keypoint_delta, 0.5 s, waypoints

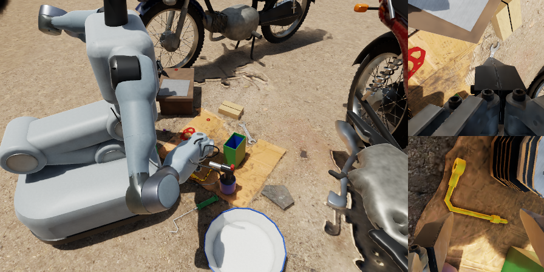R -30 977 772, -2 92 40, 9 -40 91, 58. L -218 800 1311, 69 72 4, 62 -61 49, 0. Camera 1109, 0 71 71, 100 0 0

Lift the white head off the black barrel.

R515459556443493487497511489 L570491534483519488477517496
